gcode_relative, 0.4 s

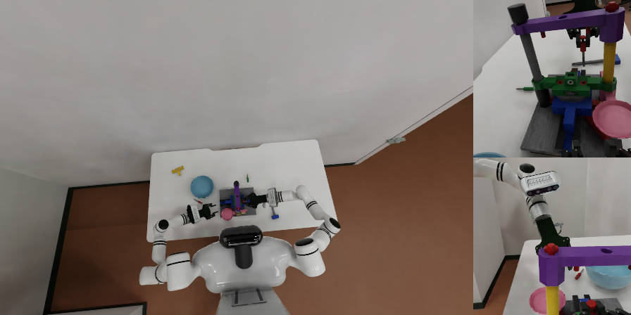R 268 -43 172, 2 92 -40, 100 -2 1, 10. L 250 141 116, 27 -74 -61, -96 -21 -16, 33. Camera 74 11 1396, 36 -2 -93, -10 -100 -1

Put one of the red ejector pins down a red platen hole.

T1 G91 G1 X0.0 Y18.9 Z0.2 A0.5 B0.4 C0.1 S0.0
T2 G91 G1 X0.0 Y0.0 Z0.0 A0.0 B0.0 C0.0 S34.6
